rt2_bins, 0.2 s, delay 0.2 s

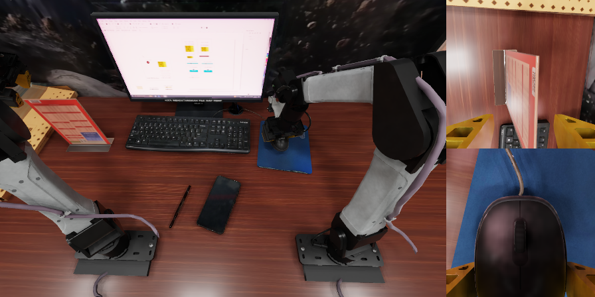R 349 -175 40, 21 4 -98, 20 -98 1, 62. L 308 532 255, 27 22 -94, 96 2 28, 45. Camera -99 -3 580, 59 3 -81, 2 -100 -2

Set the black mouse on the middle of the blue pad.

0 127 127 122 129 128 129 116 128 128 128 128 128 128 134
